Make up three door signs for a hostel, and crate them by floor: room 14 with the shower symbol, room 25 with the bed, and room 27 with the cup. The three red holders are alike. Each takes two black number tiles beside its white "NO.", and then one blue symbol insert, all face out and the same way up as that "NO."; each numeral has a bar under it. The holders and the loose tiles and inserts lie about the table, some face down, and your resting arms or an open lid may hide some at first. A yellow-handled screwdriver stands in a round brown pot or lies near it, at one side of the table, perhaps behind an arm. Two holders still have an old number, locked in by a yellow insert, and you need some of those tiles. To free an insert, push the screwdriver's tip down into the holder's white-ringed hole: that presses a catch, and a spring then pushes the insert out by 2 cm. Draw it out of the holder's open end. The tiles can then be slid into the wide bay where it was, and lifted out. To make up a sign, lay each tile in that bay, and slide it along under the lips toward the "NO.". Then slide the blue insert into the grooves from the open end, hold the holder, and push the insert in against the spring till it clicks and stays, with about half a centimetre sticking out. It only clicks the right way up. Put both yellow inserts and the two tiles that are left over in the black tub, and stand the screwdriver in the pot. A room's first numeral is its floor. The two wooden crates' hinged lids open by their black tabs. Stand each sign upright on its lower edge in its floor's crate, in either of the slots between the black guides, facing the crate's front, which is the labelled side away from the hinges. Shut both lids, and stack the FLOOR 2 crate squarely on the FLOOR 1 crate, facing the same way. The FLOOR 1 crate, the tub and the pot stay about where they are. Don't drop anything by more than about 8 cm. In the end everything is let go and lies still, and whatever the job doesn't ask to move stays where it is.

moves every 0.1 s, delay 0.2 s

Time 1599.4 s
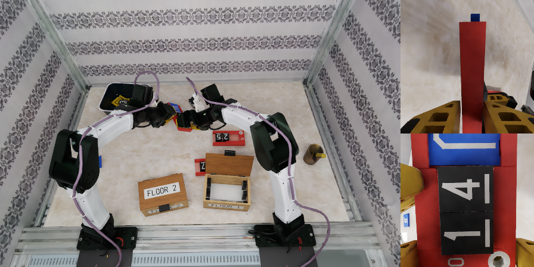C556 R477698388422562508560571537070 L468690397555568548567429523018

R498494502 L499502498
R497491503502500502490 L499503497
R498491503502500502490 L499503497
R498491503502500502490 L493500491497500501500
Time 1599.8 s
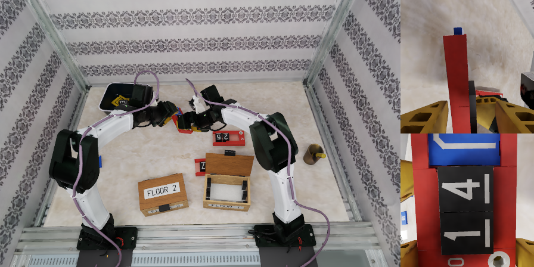C556 R478700387423564506561570536070 L469690397555567549567429522036

R498491503502500502490 L486497485495500502500
R497491503502500502490 L480489478495500502500
R497492503 L478481474496501502500
R498493502 L481476473
R499494502 L488481476499503501500
R499495501 L492487480499502501508
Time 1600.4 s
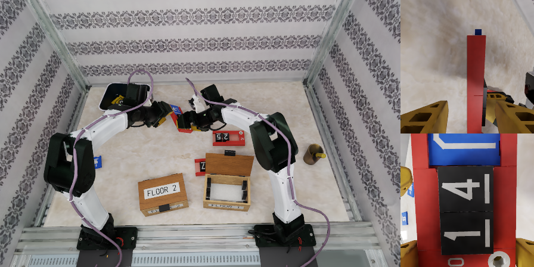C556 R478699387423563507561570536070 L463687395553569550567430526036

R499495501 L495491483499502501508
R498495501 L495491486500501501500
R499496501 L498494489
R499496501 L501498491
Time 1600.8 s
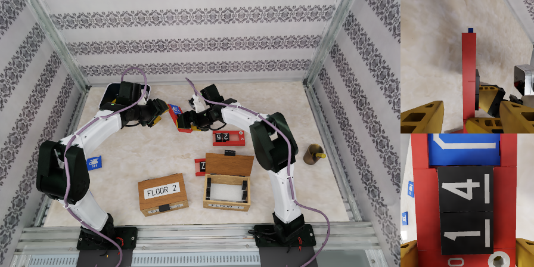C556 R478699387423563507561570536070 L460681392552568551566430526044

R499496501 L503503493499502501500
R499497500 L505505494
R500497500 L507507495
R500497500 L506507496
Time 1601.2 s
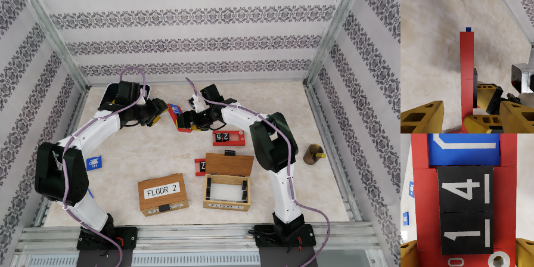C556 R477698387422563507560571537070 L460681392552568552566429525044

R500498500 L505507496
R500498500 L505507496
R500498500 L505507496
R500498500 L505507496
R500498500 L504506497
L502504499
L500503500
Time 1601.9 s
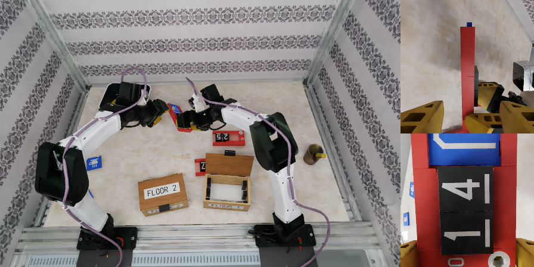C556 R477698387422562507560571537070 L461681391553568551567430525044

L500503500
L500502500
hold
hold
hold
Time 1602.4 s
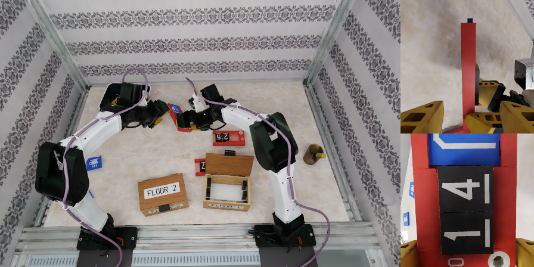C556 R477698387422562507560571537070 L461682391553568550567430525044

hold
L505504505500501499500
L509508509501501498500
L512512512
L512510511501500498500
L511506510
